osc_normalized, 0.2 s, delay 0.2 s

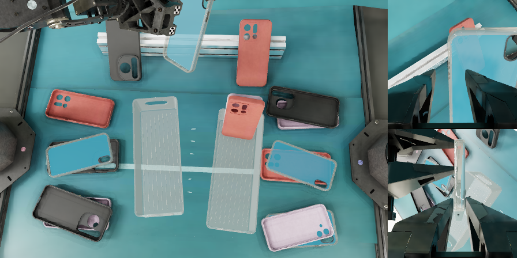R 194 -41 344, -2 71 -70, 51 -60 -62, 11. L 203 34 307, 51 -59 -63, -60 -77 24, 28. Camera -158 -31 790, 28 3 -96, 4 -100 -2

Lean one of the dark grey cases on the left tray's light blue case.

[-0.028, 0.018, -0.022, 0.000, -0.039, 0.043, 1.00, -0.108, 0.118, -0.013, 0.071, 0.004, -0.078, 0.15]
